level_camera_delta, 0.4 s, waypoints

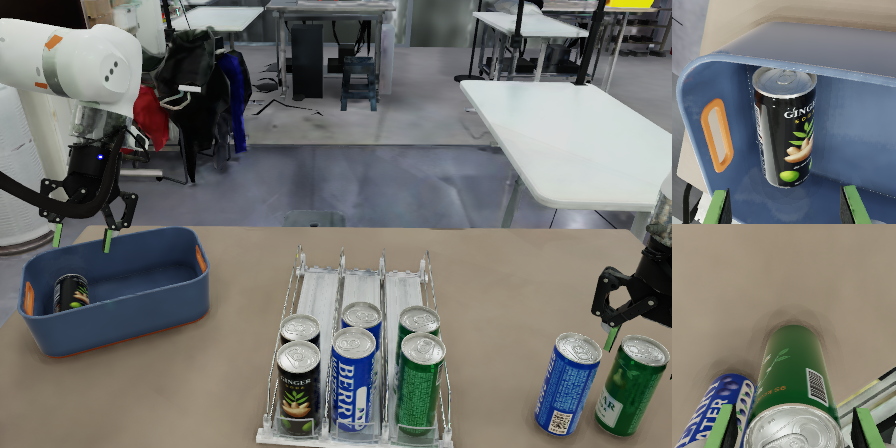R 378 440 451, -1 100 -1, 76 0 -65, 66. L -407 437 688, -18 87 -46, 84 38 39, 64. Camera 558, 1 49 87, 100 -1 0

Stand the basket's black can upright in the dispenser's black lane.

R501470502500500500499 L493521497500500500501
